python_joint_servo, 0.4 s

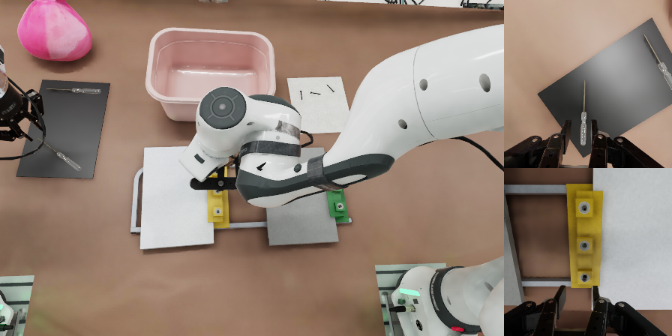R joints 34 25 25 -119 -31 144 -99, 331 -16 83, 15 0 -99, -1 100 0, 36. L joints -32 -6 16 -154 1 149 -70, 399 419 118, 0 0 -100, 80 -60 1, 27. Camera 10 -9 859, 37 -11 -92, -4 -99 10
right.servo_j([0.586, 0.437, 0.435, -2.075, -0.545, 2.518, -1.733])
right.gripper.move(0.036)
left.servo_j([-0.552, -0.107, 0.286, -2.686, 0.022, 2.604, -1.225])
left.gripper.move(0.027)

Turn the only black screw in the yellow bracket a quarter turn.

right.servo_j([0.504, 0.535, 0.507, -1.987, -0.408, 2.446, -1.877])
right.gripper.move(0.022)
